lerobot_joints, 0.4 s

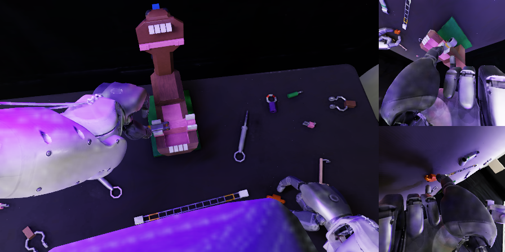R joints 57 -79 -21 116 -92 -45 -22, 304 -232 23, 24 50 -83, -90 43 0, 31, tips -49 -72 195, -47 -116 200, -27 -77 97, -7 -80 92, 12 -87 82. L joints 137 -13 -66 106 -35 -24 -19, 477 69 186, 2 -16 -99, 100 8 1, 26, tips -48 74 189, -45 113 194, -27 81 96, -7 82 90, 12 88 79. Camera 173 13 798, 42 -6 -91, -13 -99 0
{"right_j1.pos": 56.7, "right_j2.pos": -79.3, "right_j3.pos": -20.8, "right_j4.pos": 116.0, "right_j5.pos": -92.0, "right_j6.pos": -45.0, "right_j7.pos": -22.2, "right_grip.pos": 33, "right_thumb_x.pos": -48.8, "right_thumb_y.pos": -72.3, "right_thumb_z.pos": 195.0, "right_index_x.pos": -46.9, "right_index_y.pos": -115.8, "right_index_z.pos": 200.1, "right_middle_x.pos": -27.4, "right_middle_y.pos": -77.1, "right_middle_z.pos": 97.1, "right_ring_x.pos": -7.2, "right_ring_y.pos": -79.7, "right_ring_z.pos": 92.2, "right_little_x.pos": 11.9, "right_little_y.pos": -86.8, "right_little_z.pos": 81.8, "left_j1.pos": 137.2, "left_j2.pos": -13.2, "left_j3.pos": -66.4, "left_j4.pos": 105.8, "left_j5.pos": -35.1, "left_j6.pos": -23.8, "left_j7.pos": -19.3, "left_grip.pos": 28, "left_thumb_x.pos": -47.5, "left_thumb_y.pos": 73.7, "left_thumb_z.pos": 188.8, "left_index_x.pos": -44.6, "left_index_y.pos": 112.7, "left_index_z.pos": 193.9, "left_middle_x.pos": -26.7, "left_middle_y.pos": 80.8, "left_middle_z.pos": 96.3, "left_ring_x.pos": -7.1, "left_ring_y.pos": 82.0, "left_ring_z.pos": 89.5, "left_little_x.pos": 12.1, "left_little_y.pos": 88.2, "left_little_z.pos": 79.0}

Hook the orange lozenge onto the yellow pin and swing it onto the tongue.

{"right_j1.pos": 56.3, "right_j2.pos": -78.4, "right_j3.pos": -21.0, "right_j4.pos": 115.1, "right_j5.pos": -92.1, "right_j6.pos": -45.7, "right_j7.pos": -22.1, "right_grip.pos": 32, "right_thumb_x.pos": -48.8, "right_thumb_y.pos": -72.3, "right_thumb_z.pos": 195.0, "right_index_x.pos": -46.9, "right_index_y.pos": -115.8, "right_index_z.pos": 200.1, "right_middle_x.pos": -27.4, "right_middle_y.pos": -77.1, "right_middle_z.pos": 97.1, "right_ring_x.pos": -7.2, "right_ring_y.pos": -79.7, "right_ring_z.pos": 92.2, "right_little_x.pos": 11.9, "right_little_y.pos": -86.8, "right_little_z.pos": 81.8, "left_j1.pos": 137.2, "left_j2.pos": -13.2, "left_j3.pos": -66.4, "left_j4.pos": 105.8, "left_j5.pos": -35.1, "left_j6.pos": -23.8, "left_j7.pos": -19.3, "left_grip.pos": 30, "left_thumb_x.pos": -47.3, "left_thumb_y.pos": 74.4, "left_thumb_z.pos": 188.5, "left_index_x.pos": -44.2, "left_index_y.pos": 111.9, "left_index_z.pos": 193.6, "left_middle_x.pos": -26.6, "left_middle_y.pos": 80.8, "left_middle_z.pos": 96.3, "left_ring_x.pos": -7.1, "left_ring_y.pos": 82.0, "left_ring_z.pos": 89.5, "left_little_x.pos": 12.1, "left_little_y.pos": 88.2, "left_little_z.pos": 79.0}
